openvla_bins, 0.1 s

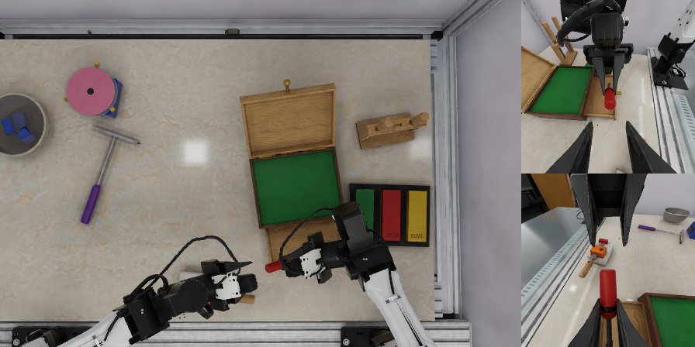R 55 198 1088, -88 23 41, -23 -97 5, 20. L -25 214 1044, 84 -18 52, 23 97 -4, 42. Camera 1230, 1 -5 -100

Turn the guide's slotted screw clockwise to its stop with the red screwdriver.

128 128 128 128 128 128 0 134 127 130 128 129 127 96
